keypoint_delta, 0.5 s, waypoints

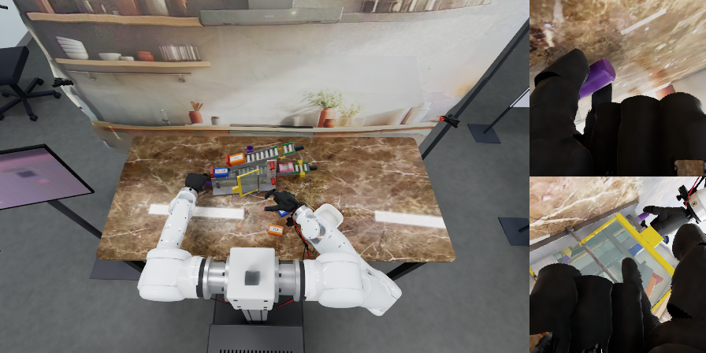R 18 1123 552, -99 15 -3, 0 -20 -98, 45, tips -3 -112 212, 8 -174 198, -24 -127 100, -12 -128 91, 9 -120 81. L -309 1234 717, 19 93 32, -13 -30 94, 18, tips -18 129 201, -11 150 191, -28 125 101, -16 123 93, 2 118 87. Camera 1264, 0 85 53, 100 0 0

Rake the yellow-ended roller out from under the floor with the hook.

R501500501499501502500499493t500500500i500500500 L514493501491507481485497515t499500500i500500500l500500500
